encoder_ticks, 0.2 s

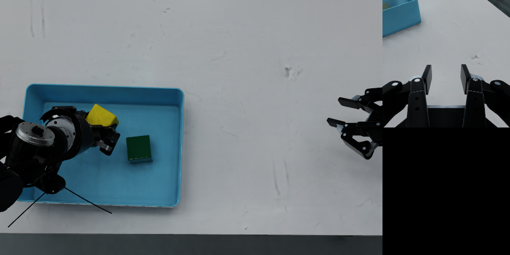R joints 75 -63 -21 86 76 7 -30, 396 -235 172, 41 65 -64, 85 -53 0, 43. L joints -85 44 28 -94 -110 15 -12, 405 218 95, 41 -26 -87, 53 85 0, 49. Camera 144 42 1056, 25 0 -97, -1 -100 0
2903,1334,1806,3028,2917,2125,1707,43,1081,2544,2372,975,797,2222,1911,49

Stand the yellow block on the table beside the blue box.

2903,1334,1806,3028,2917,2126,1707,44,1001,2540,2348,919,784,2290,1908,8
